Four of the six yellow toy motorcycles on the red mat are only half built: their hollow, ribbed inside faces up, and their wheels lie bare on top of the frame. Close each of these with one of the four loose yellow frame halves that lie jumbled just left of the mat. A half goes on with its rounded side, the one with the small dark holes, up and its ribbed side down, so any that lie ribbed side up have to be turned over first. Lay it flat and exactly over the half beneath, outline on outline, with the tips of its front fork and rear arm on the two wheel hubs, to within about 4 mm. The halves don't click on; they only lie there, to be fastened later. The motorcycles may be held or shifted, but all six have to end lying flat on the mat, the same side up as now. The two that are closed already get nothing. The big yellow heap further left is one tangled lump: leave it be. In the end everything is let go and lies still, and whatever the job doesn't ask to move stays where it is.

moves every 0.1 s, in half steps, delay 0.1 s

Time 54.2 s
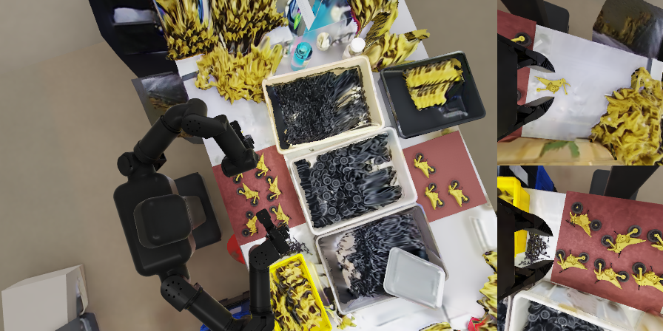C585 R529857208507600502584492554057e498789129 L487867312486593535590497543058e454755314

L499510509501502504500
L501508508
L501508508503502503500
L501508508
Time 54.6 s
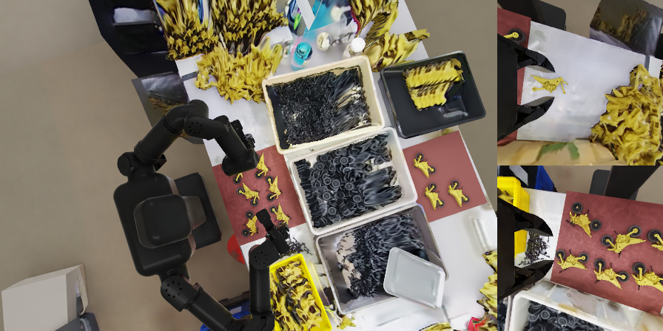C585 R529857208507600502584492554057e498789129 L487869314485592537591498542058e455756313

L500506506
L499502503
hold
Le499506509
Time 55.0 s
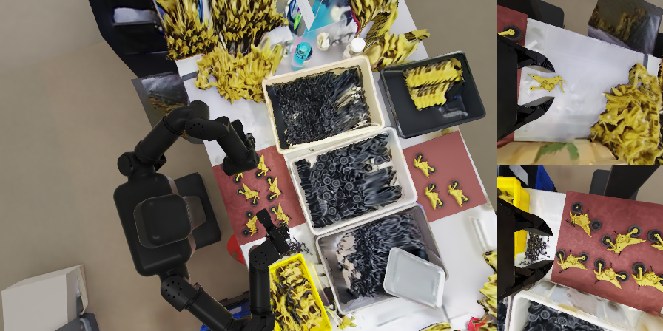C585 R529857208507600502584492554057e498789129 L488870315485592537591498542058e456756313

Le499506509
hold
hold
hold
